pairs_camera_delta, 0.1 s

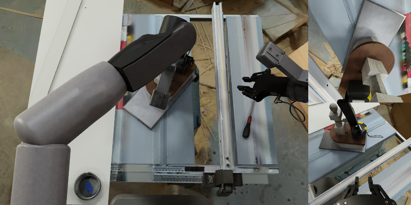R 248 -51 815, -55 -11 83, 56 -78 27, 22. L 70 -127 898, 11 2 99, -95 -31 11, 56. Camera 909, 0 -33 -95

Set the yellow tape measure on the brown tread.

R: position x=+0 y=+0 z=+0 rotation rx=+0.0 ry=+0.1 rz=-0.1 grip=+4 | L: position x=+0 y=+1 z=+2 rotation rx=+0.0 ry=-0.1 rz=+0.1 grip=-35
